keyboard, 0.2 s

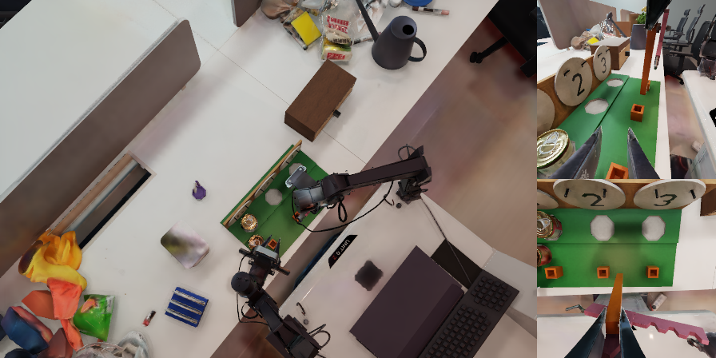R 131 1307 260, -15 98 14, 66 0 75, 14. L 19 1398 145, 41 17 90, 91 1 -42, 25. Camera 1498, 0 97 24, 100 0 0

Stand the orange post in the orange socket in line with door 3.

R> d12 f1 w15 x14 L> x1
